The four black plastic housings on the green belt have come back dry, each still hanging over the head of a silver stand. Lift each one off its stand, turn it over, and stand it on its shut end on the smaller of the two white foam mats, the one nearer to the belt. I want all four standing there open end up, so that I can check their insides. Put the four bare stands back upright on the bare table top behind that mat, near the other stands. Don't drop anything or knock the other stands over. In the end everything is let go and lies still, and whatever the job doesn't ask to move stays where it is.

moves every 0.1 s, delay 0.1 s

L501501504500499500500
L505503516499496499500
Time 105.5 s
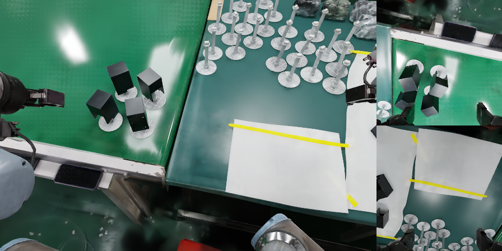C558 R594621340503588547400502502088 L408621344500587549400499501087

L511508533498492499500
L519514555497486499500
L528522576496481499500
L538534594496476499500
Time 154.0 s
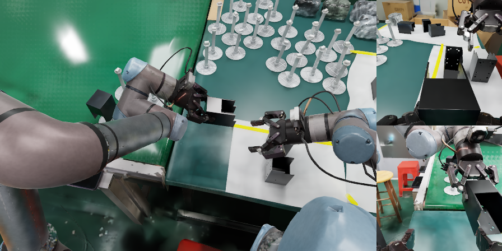C558 R537679350415550518520500598087 L515686376580559491489499401063

L514500432499509488490
L509499444499507491490
L506499459499505493490
L503500473500503496490
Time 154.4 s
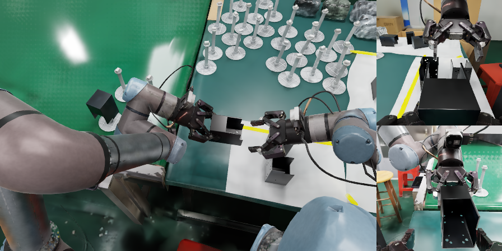C558 R537679350415550518520500598087 L518686361584551485482500402063

L502500484
L501501491
L501501495
L500501497
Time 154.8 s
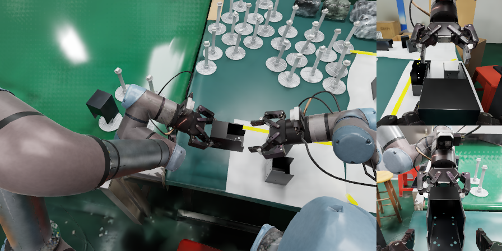C558 R537679350415550518520500598087 L519686355586548483480500402063

L500501498
hold
hold
hold
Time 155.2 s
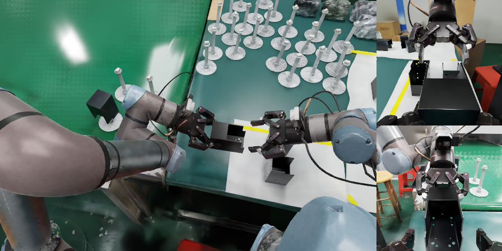C558 R537679350415550518520500598087 L519686354586548482480500402063

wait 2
R498502500
R495503500
R490506501500500501500
R486509502
R483511503
R481511503500500502500
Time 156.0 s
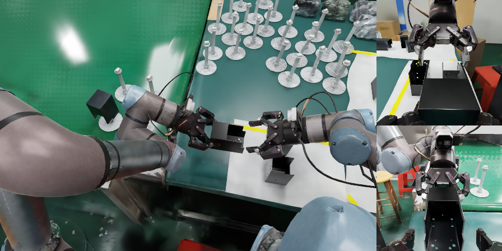C558 R535680351415550518520500598087 L519686354586548482480500402063

R481512503
R480512503
R480512502
R481511502
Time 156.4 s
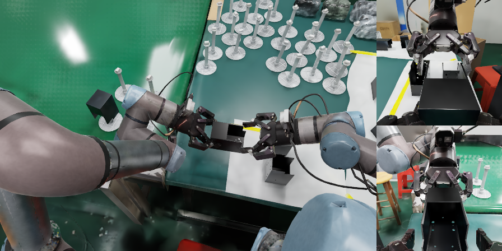C558 R531683352414549518520500598087 L519686354586548482480500402063

R484509502500500501460
R487508502500500501460
R491505501500500501460
R494504501
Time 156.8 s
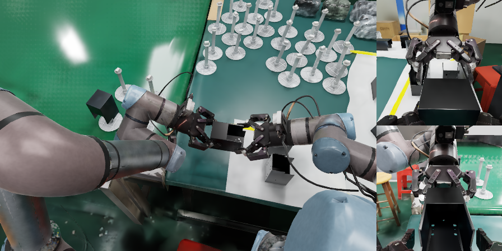C558 R527685352414548518520500598082 L519686354586548482480500402063

R497502500500500501460
R498501500500500500460
R502501499499500498460 L498498500500500503524
R505501499499500495460 L496497500500500505524
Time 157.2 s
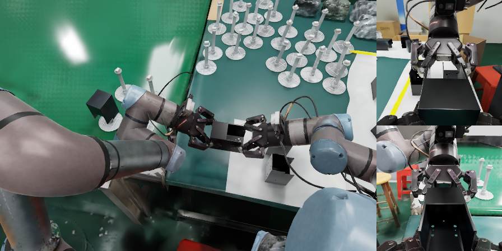C558 R526686352414548518520500598064 L518686354586548483480500402063

R511502497498500487490 L491494501502500513524
R518502497497500480490 L487491502503500519524
R517502498497500482490 L487492503503500517522
R518501498497500479490 L487492501503501521506
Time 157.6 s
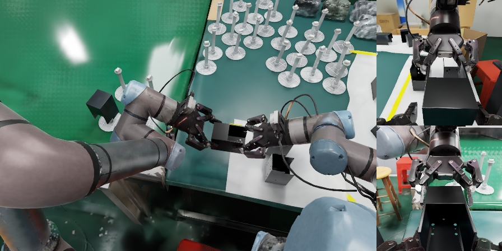C558 R528686352418555517520500598064 L517685355581556484480500402084

R519501498496500478490 L486491501503501522500
R517500499497500480490 L487492501503501520500
R517498499497500479490 L487492501503500521500
R516497499497501479490 L487492501504500521500
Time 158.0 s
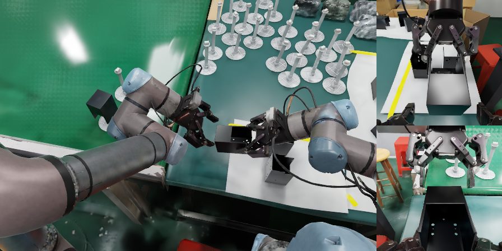C558 R532687351429569514520500598064 L514683355571569485480500402087

R515496499497501479490 L487492501504500521500
R512496499498501483490 L489493500503500517500
R514493499497500480490 L487492501503501520500
R516491499497500477490 L485491501504501523500
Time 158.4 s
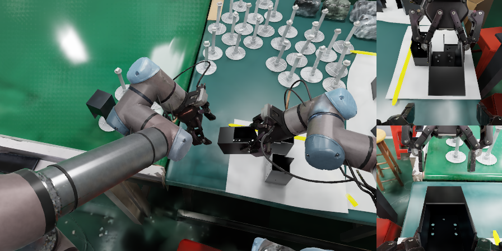C558 R535686350441580512520500598064 L510681356558580488480500402087

R519489498496500473490 L483489502504501527500
R521487498495500470490 L481487502505500529500
R519487498496500474490 L482488502504500526500
R517488499497500478490 L484488502504500521500
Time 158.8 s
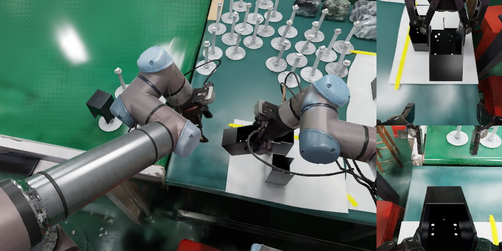C558 R539684349458591508520500598064 L507679357540591491480500402087

R512491499498500485490 L489491501502500514500
R508493500499500491490 L493494501501500509500
R505496500500500495490 L496497500501500505500
R503497501 L498499500
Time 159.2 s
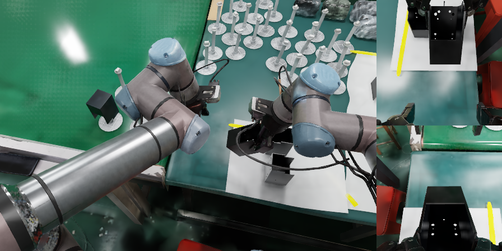C558 R542682349472596505520500598064 L503677357527596494480500402087

R502498501 L500499499
hold
hold
hold
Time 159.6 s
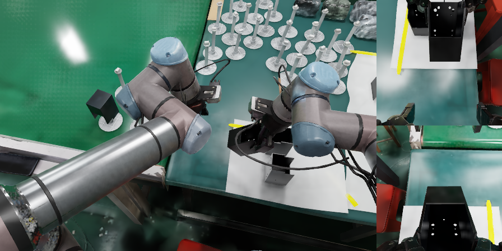C558 R543682349473596505520500598064 L503676357526596495480500402087

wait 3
L496501504499498501500
L487502515497492504500
L471503531494484508500
L451506548491474514500
L429507563488464519500
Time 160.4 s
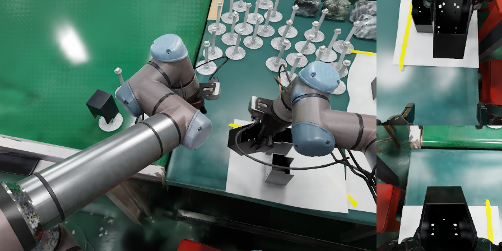C558 R543681349473596506520500598064 L501676360523597494485498401087

L406508573485455524500
L385508577483448528500
L405506559486458523500
L392505555485456525500
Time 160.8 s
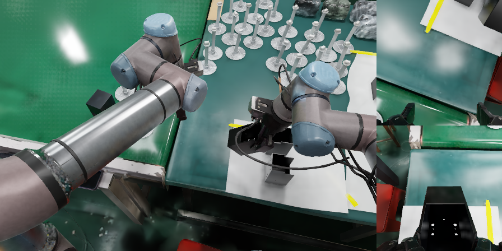C558 R543681349473596506520500598063 L482678377508599489521488403087

L381503549484455527500
L403502537488464521500
L390501534487461523500
L384500527486461524500
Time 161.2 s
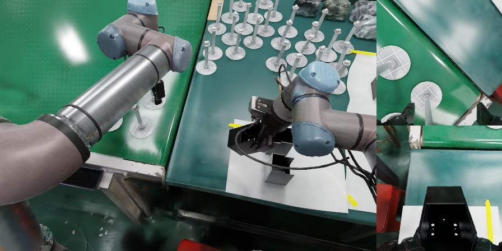C558 R543681349473596506520500598063 L457678390493597478556486418087

L377499522485460526500
L378498515485461525500
L393498509487467522500
L417498504490475517500
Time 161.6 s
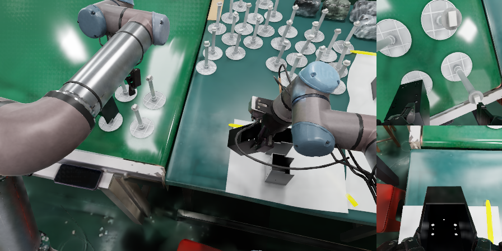C558 R543682349473596506520500598063 L430677397483592464581493442087

L445499501494484511500
L467500500496491507500
L483501500498495503500
L491502500499498502500
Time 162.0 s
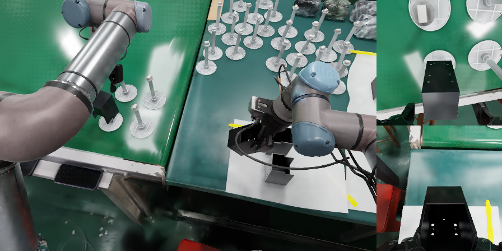C558 R543682349473596506520500598063 L414677399479587456590499456087

L495502500
L497502500
L498502500
hold
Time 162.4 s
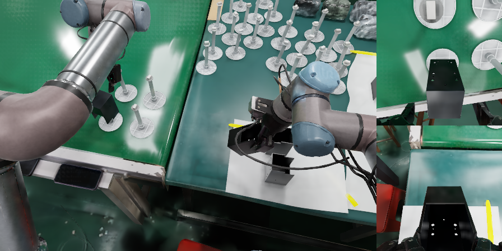C558 R543682349473596506520500598063 L412677399478587455590500457087

hold
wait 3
R500503498499501498490 L501502499
R500506497499501496490 L500504497
R500511495498501490490 L499509495
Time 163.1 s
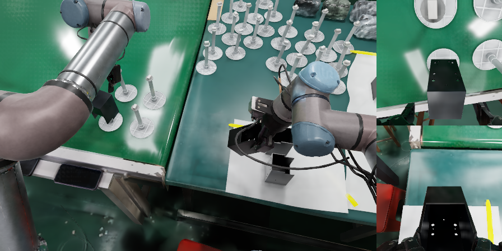C558 R543682349474596506520500598063 L412677399478587455590500457087

R500515493497500485490 L498513492
R501519491497500480490 L498514491
R501520490496500477490 L497516490
R502521490496500475490 L497517489
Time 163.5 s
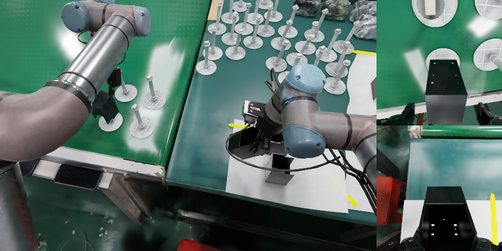C558 R543685347482598503520501598063 L412680397478586455590500457087

R502521490496500474490 L497517489
R502520491496500473490 L497517489
R502520491497500473490 L496517489
R501520491497500473490 L496517489
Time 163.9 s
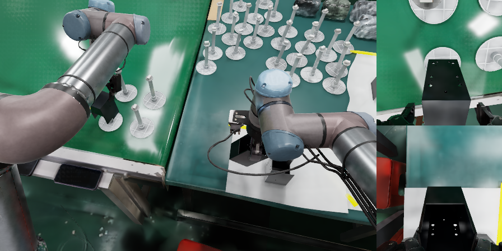C558 R543691344505600498520501598063 L411685395478586455590500457087

R501520491497500473490 L496517490
R501520491496500473490 L497514491500499499460
R501520490496500473490 L498510493500499499460
R501520490496500474490 L499506495500500499460
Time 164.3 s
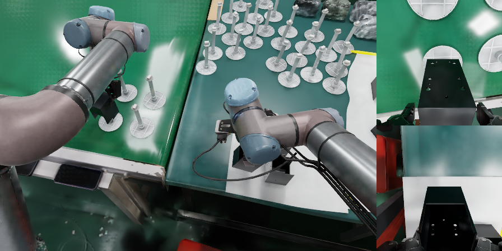C558 R544696342528596494521501598063 L410690392478586454590500457087

R501520490496500476490 L500503497
R501520492497500481490 L500500498500500500460
R500520494498500486490 L500499499500500500460
R500518497499500491490 L500496499500500500460
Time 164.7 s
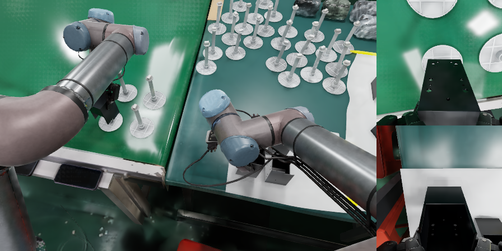C558 R544701339546588490521501598063 L410691392479586454591500458063

R500516499500500495490 L500493499500500500460
R499513500 L500487500
R500510500 L500482500
R499504500501500501524 L500477501
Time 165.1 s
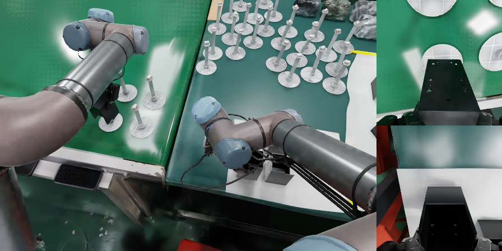C558 R544705339551585489521500598063 L410690391479586454591500458063

R499498500501500504524 L500475501
R499491500502500509524 L500474501
R499485500503500515524 L500473501
R498480500503500519524 L500473500
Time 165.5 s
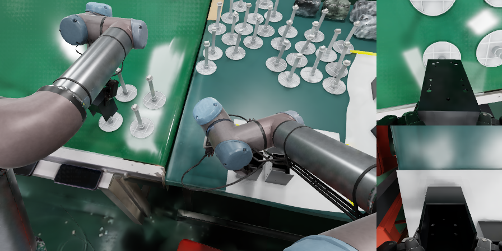C558 R544705338548587490521500598071 L410685391479586454591500458063

R498478501504500523508 L500472500
R497476501504499524500 L500472500
R497476502505499525500 L500472500
R497476504505499526500 L500473500
